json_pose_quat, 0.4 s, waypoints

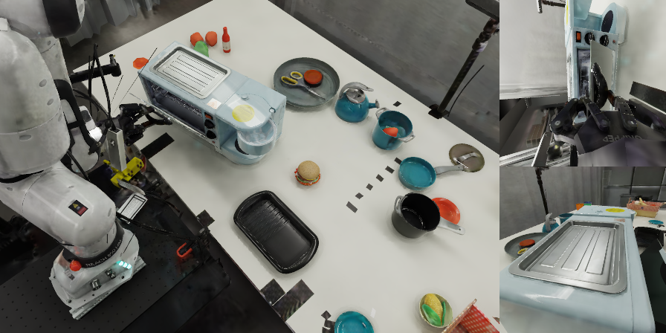R 308 249 160, 95 4 -30, -30 -6 -95, 47. Camera 78 -449 971, 35 38 -86, 74 -68 0
{"arm": {"position": [0.308, 0.249, 0.160], "rotation": [0.416, -0.597, 0.544, -0.418], "gripper": 0.047}}

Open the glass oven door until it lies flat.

{"arm": {"position": [0.309, 0.246, 0.161], "rotation": [0.415, -0.591, 0.546, -0.425], "gripper": 0.087}}
